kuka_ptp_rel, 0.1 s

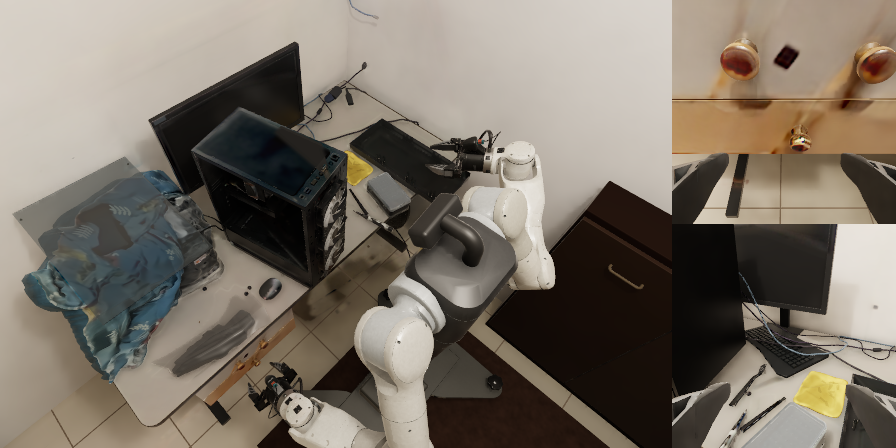R joints -124 -77 162 -125 28 30 75, 259 -400 259, 90 37 -23, 38 -92 0, 82. L joints 127 -66 -100 -87 -22 -4 -14, 299 369 -125, 84 -8 -54, -9 -100 0, 82. Camera -70 463 1194, 35 -43 -83, -77 -64 1

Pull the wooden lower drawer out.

L: PTP_REL {A1 -0.78, A2 0.15, A3 0.40, A4 -0.18, A5 0.29, A6 2.15, A7 0.54}
L: GRIP(42.6)
